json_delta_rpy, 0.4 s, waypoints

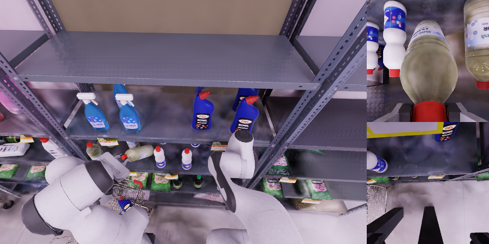R 334 -227 318, 4 0 -100, -2 -100 0, 78. L 403 355 229, 81 -57 -8, 58 82 1, 30. Camera -82 -20 1149, 64 4 -76, 5 -100 0

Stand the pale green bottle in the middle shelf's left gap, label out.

{"left": {"position": {"x": 31.8, "y": -14.6, "z": 29.8}, "rotation": {"roll": -3.8, "pitch": -4.5, "yaw": 11.9}, "grip": 0.00}}
